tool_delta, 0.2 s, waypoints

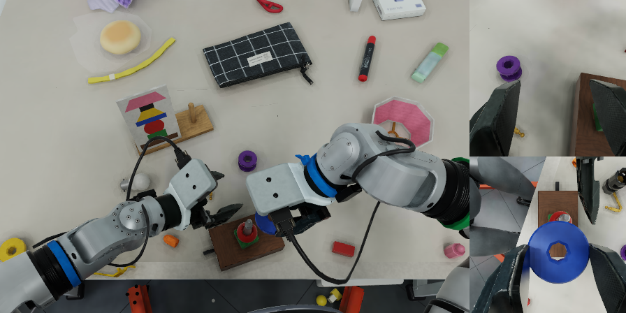R 55 511 156, -47 87 -17, -34 0 94, 50. L -12 570 214, 76 46 45, 52 -2 -85, 55. Camera 671, 0 90 44, 100 0 0

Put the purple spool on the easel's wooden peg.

R525510513499501500493 L492484517515499492501
